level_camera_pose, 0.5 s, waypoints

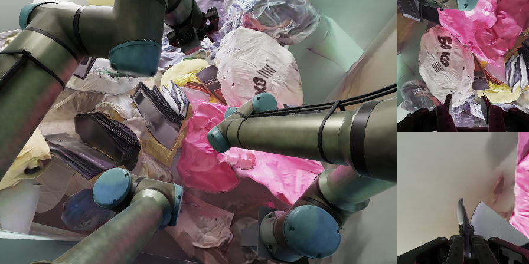R 397 593 415, 96 28 8, -28 96 -6, 6. L 2 293 504, 30 77 57, -91 41 -7, 46. Camera 867, -3 84 54, 100 3 0
R599648354596528508472596494006 L500573376530577557409541493046

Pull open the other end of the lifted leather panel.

R583651370581557515448581471000 L494593375544569558447572455046
